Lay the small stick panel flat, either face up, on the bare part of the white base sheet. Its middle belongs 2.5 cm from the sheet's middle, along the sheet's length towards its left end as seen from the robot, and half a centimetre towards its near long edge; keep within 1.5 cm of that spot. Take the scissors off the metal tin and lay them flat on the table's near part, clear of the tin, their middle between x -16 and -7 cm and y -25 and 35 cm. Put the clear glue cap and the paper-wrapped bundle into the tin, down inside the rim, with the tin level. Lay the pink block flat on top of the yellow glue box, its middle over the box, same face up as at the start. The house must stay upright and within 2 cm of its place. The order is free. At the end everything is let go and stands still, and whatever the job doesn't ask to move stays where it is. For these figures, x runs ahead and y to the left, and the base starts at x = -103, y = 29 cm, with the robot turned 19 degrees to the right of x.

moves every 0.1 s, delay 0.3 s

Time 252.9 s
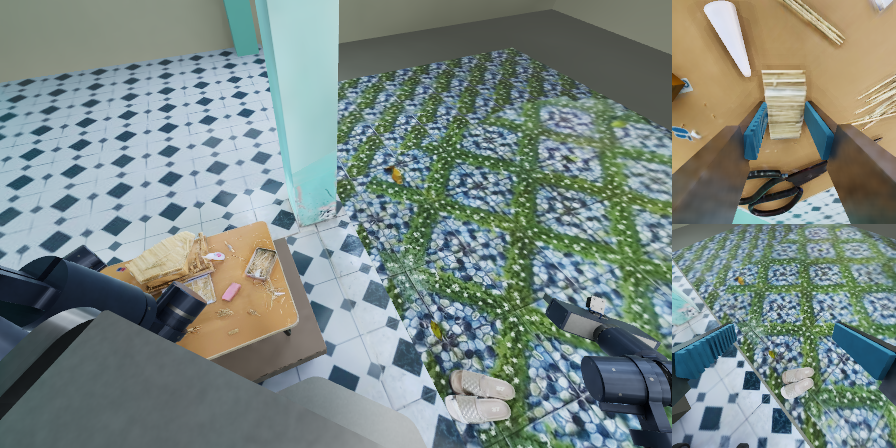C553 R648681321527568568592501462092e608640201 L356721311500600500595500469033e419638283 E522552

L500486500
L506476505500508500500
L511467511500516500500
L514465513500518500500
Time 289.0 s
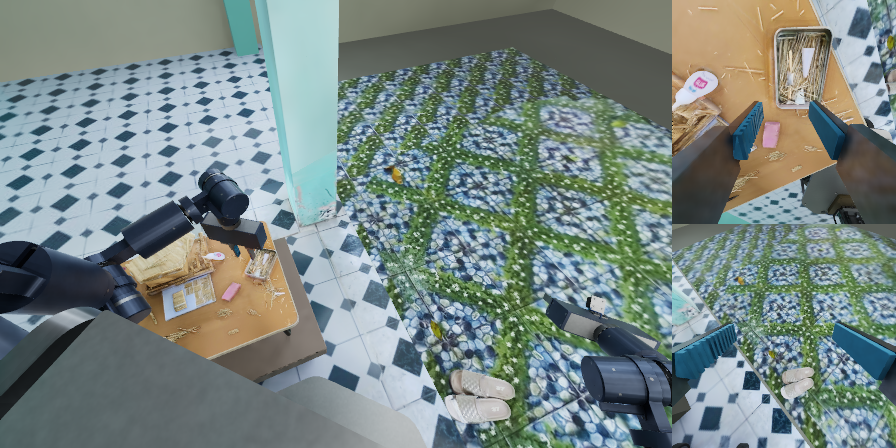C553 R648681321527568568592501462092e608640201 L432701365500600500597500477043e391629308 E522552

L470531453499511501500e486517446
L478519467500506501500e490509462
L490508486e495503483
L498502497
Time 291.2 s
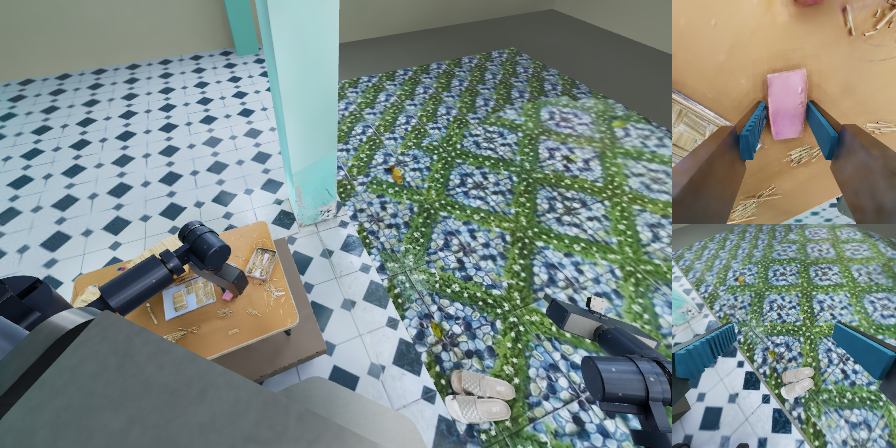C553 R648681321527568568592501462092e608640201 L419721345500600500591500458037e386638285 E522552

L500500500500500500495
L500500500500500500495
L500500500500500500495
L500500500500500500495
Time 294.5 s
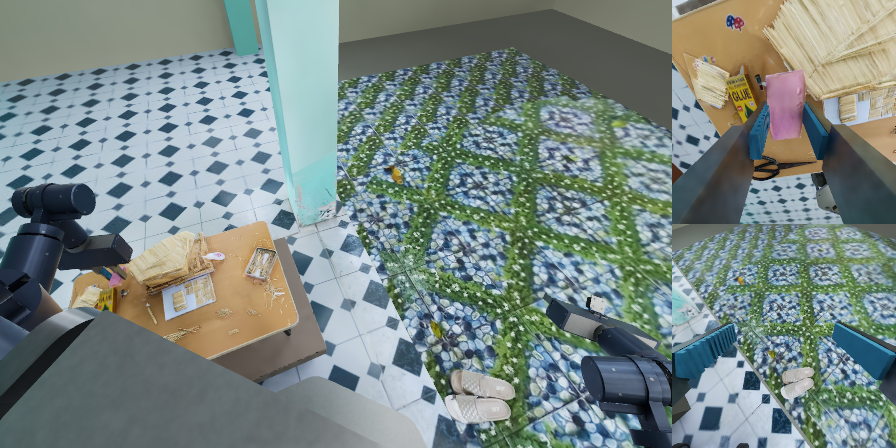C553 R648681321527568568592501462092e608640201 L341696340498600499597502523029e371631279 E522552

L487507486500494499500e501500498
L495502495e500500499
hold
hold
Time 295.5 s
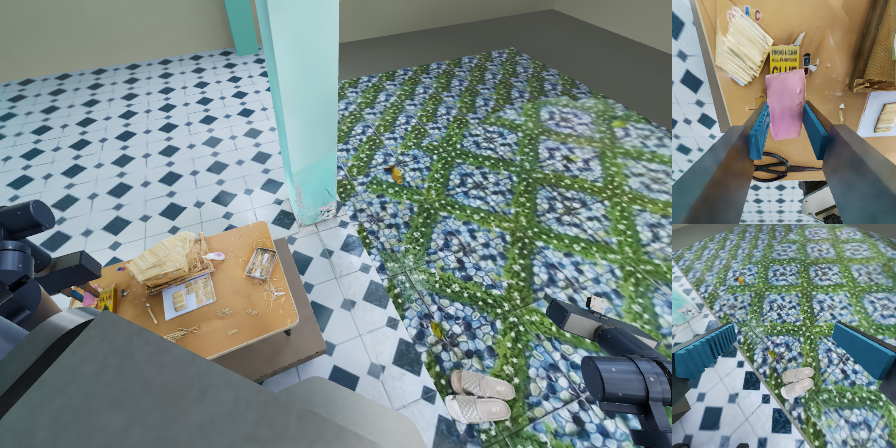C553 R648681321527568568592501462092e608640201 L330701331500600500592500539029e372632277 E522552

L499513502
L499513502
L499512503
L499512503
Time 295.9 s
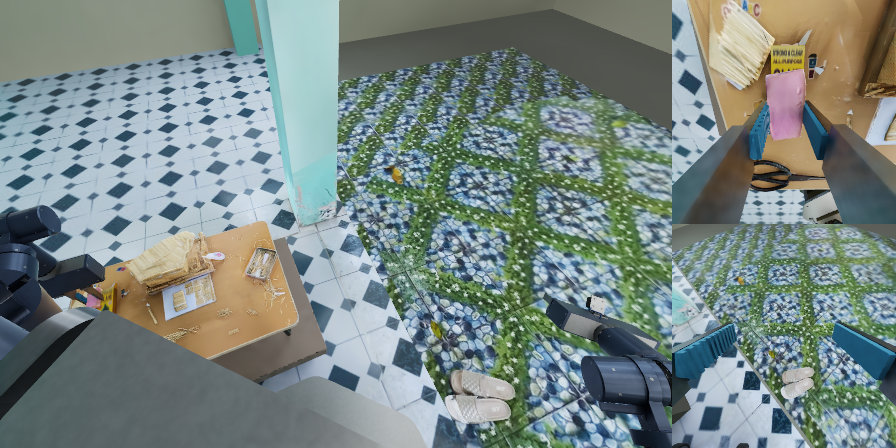C553 R648681321527568568592501462092e608640201 L329706332500600500592500539029e372632277 E522552

L499511502
L500509500
L500506500
L500504500
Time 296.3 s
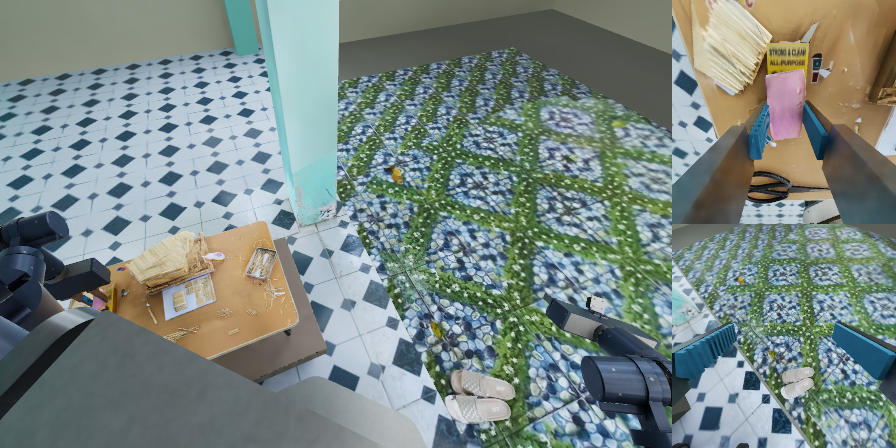C553 R648681321527568568592501462092e608640201 L329712332500600500592500539029e372632278 E522552

L500503500
L500503500
L500502501
L500501501
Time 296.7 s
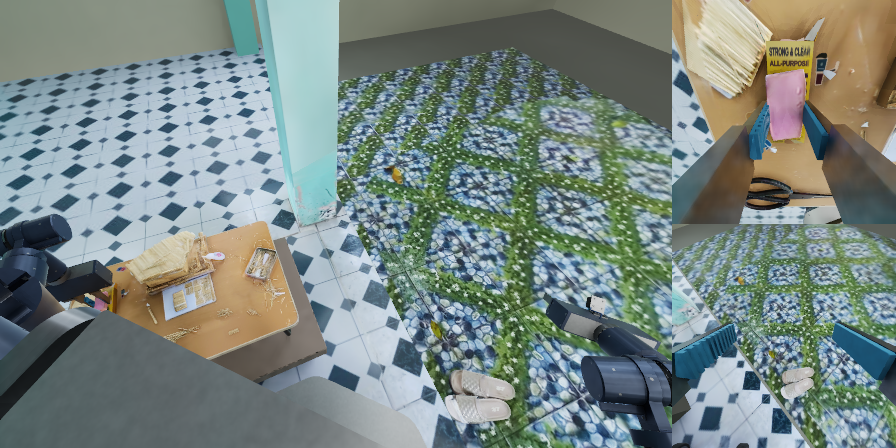C553 R648681321527568568592501462092e608640201 L328714332500600500592500539029e372632279 E522552

L500501500500500500517
L500500500500500500517
hold
hold
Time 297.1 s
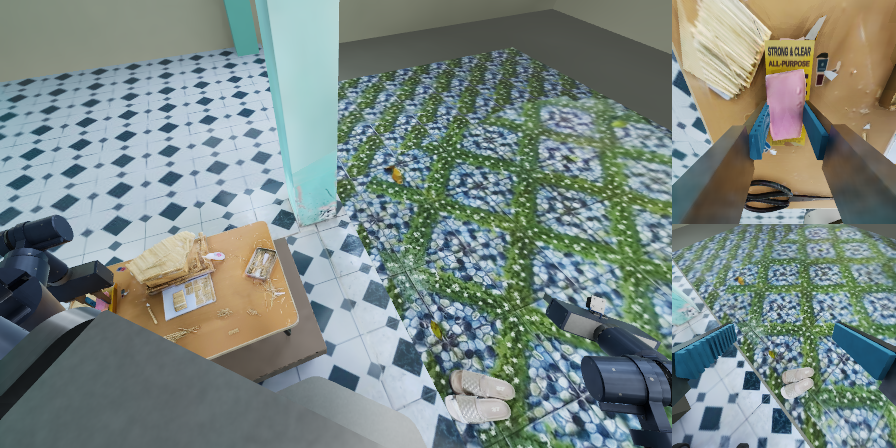C553 R648681321527568568592501462092e608640201 L329715333500600500592500539035e372632279 E522552

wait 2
L500493500
L500486500
L502473498500500500534
L504462496500500500534
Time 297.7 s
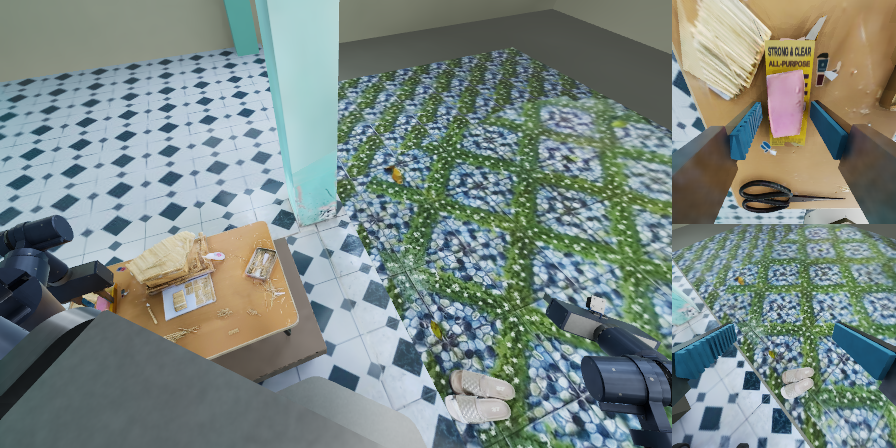C553 R648681321527568568592501462092e608640201 L329714333500600500592500538046e372632279 E522552

L508456492500500500517
L511454489
L515459486
L517464485
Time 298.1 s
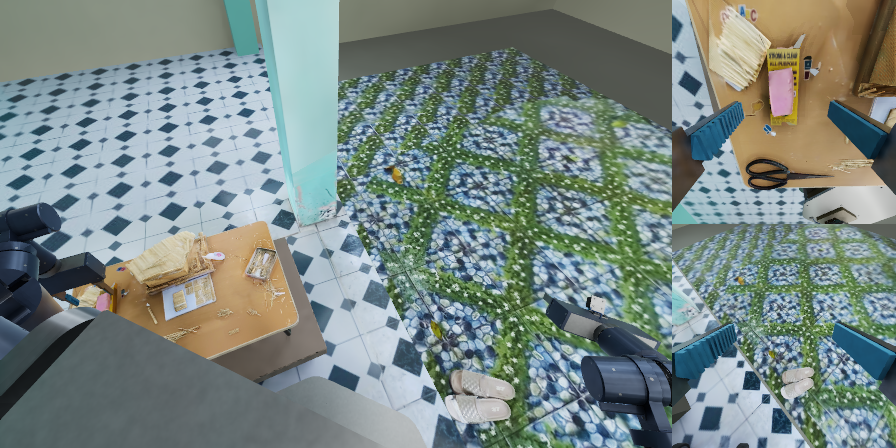C553 R648681321527568568592501462092e608640201 L330699332500600501593500538080e372632277 E522552

L511481490
L503496497
hold
hold
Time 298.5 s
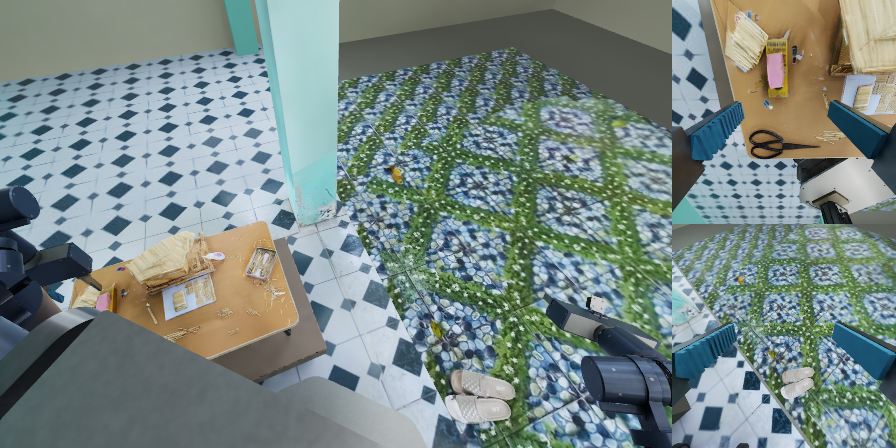C553 R648681321527568568592501462092e608640201 L336685327499600501593500538080e373633275 E522552

hold
hold
hold
hold
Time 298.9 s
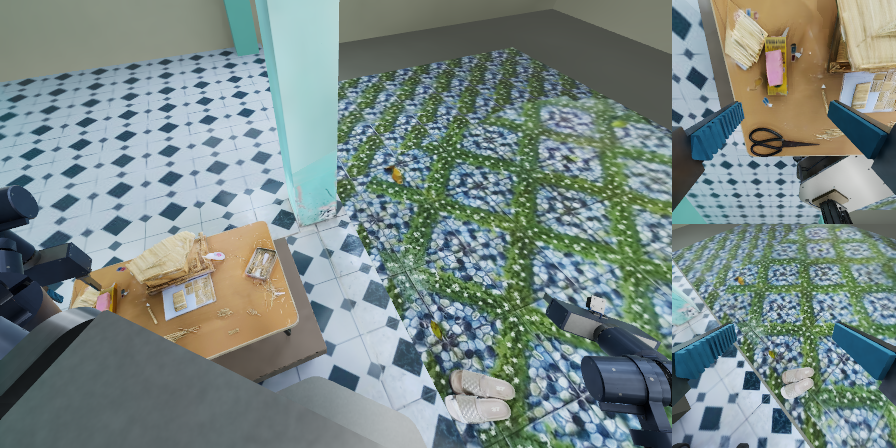C553 R648681321527568568592501462092e608640201 L336685326499600501593500538080e374633275 E522552

hold
hold
hold
hold
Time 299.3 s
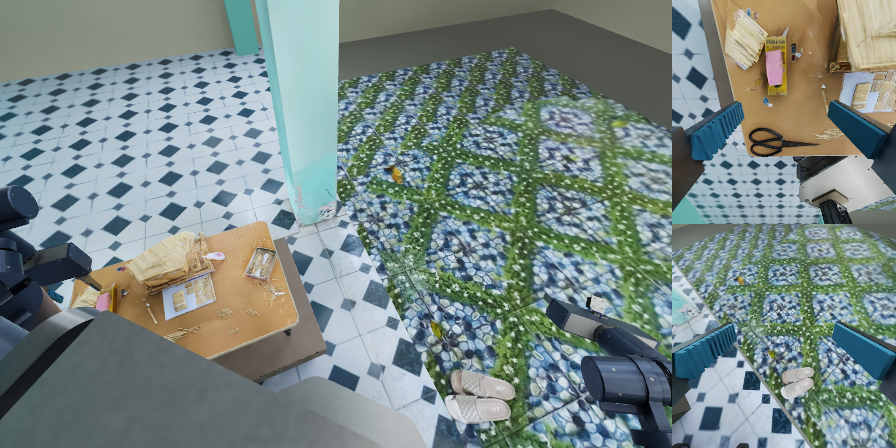C553 R648681321527568568592501462092e608640201 L336685326499600501593500538080e374633275 E522552

hold
hold
hold
hold
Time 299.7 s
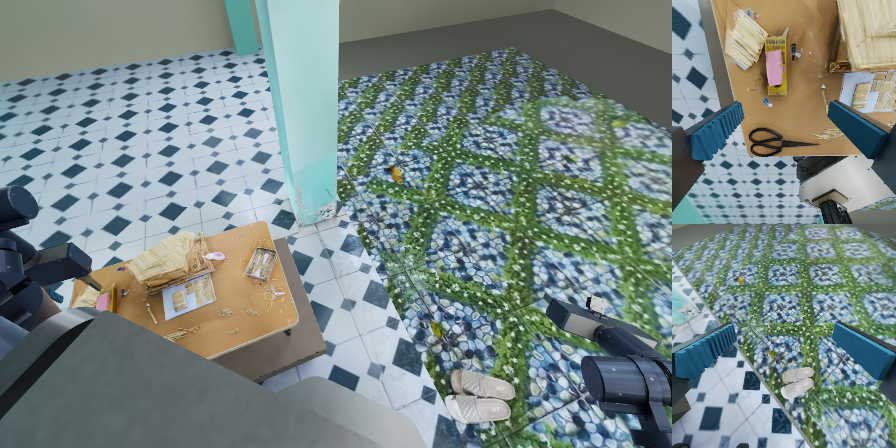C553 R648681321527568568592501462092e608640201 L336685326499600501593500538080e374633275 E522552

done
